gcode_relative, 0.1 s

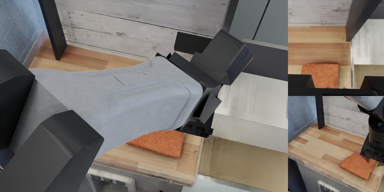R 281 -125 42, 48 1 -88, -1 -100 -1, 28. Camera -8 -124 610, 50 13 -85, 26 -97 0

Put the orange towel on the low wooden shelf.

G91 G1 X0.2 Y0.2 Z-2.5 A0.0 B-0.1 C0.8 S28.5
